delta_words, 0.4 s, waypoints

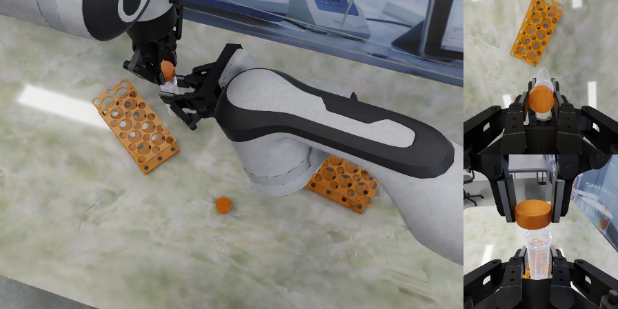R -103 630 378, -81 43 39, 44 0 90, 27. L -111 557 378, 2 100 -1, 43 1 90, 32. Camera 872, 0 93 37, 100 0 0

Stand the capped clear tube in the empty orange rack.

R right 0 tipaway 0 close 26 L left 1 down 4 away 4 tipaway 1 close 32
